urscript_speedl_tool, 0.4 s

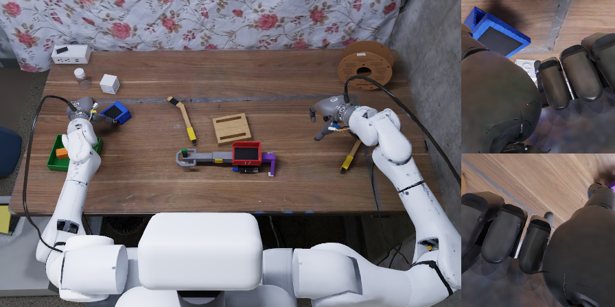R 270 1025 673, 0 100 0, 1 0 -100, 56, tips -61 -129 237, -58 -197 237, -23 -145 131, -4 -146 130, 13 -153 123. L -469 1186 831, 18 96 19, -74 0 68, 92, tips -75 120 217, -77 230 215, -29 158 121, -10 158 117, 5 162 110. Camera 1252, 0 87 50, 100 0 0

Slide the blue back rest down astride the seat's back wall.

speedl(in_tool([0.000, 0.000, 0.000, 0.00, 0.00, 0.00]), a=5) # right
rq_move(94) # right
set_thumb([0.000, 0.000, 0.000]) # right
set_index([0.000, 0.000, 0.000]) # right
set_middle([0.000, 0.000, 0.000]) # right
set_ring([0.000, 0.000, 0.000]) # right
set_little([0.000, 0.000, 0.000]) # right
speedl(in_tool([-0.002, -0.001, 0.034, -0.01, 0.02, -0.02]), a=5) # left
rq_move(17) # left
set_thumb([0.002, 0.005, 0.001]) # left
set_index([0.000, 0.000, 0.000]) # left
set_middle([0.000, 0.000, 0.000]) # left
set_ring([0.000, 0.000, 0.000]) # left
set_little([0.000, 0.000, 0.000]) # left
